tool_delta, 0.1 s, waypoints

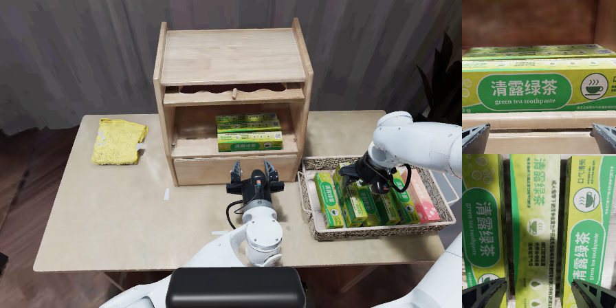R 365 787 461, -1 100 10, -100 -1 -6, 45. L 63 721 481, -4 21 98, 100 0 4, 70. Camera 910, 0 81 58, 100 0 0

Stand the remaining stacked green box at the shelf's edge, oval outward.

R503496513501501500501 L500501500500500500499
